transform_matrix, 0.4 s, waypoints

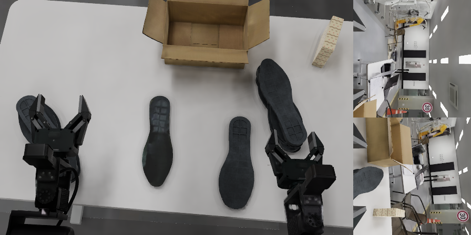R 495 -200 167, 98 15 -17, 13 -99 -10, 80. L 473 301 246, 99 12 9, 12 -99 1, 80. Camera 142 6 1094, 36 5 -93, 15 -99 0
right matrix: 0.179 0.130 0.975 0.495 -0.078 -0.986 0.146 -0.200 0.981 -0.102 -0.167 0.167; gripper: 0.080
left matrix: -0.086 0.124 0.989 0.473 -0.002 -0.992 0.124 0.301 0.996 0.008 0.085 0.246; gripper: 0.080

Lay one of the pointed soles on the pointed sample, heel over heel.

right matrix: 0.487 0.303 0.819 0.513 0.130 -0.953 0.275 -0.224 0.864 -0.027 -0.503 0.147; gripper: 0.079
left matrix: 0.265 0.376 0.888 0.454 0.109 -0.926 0.360 0.327 0.958 0.001 -0.287 0.196
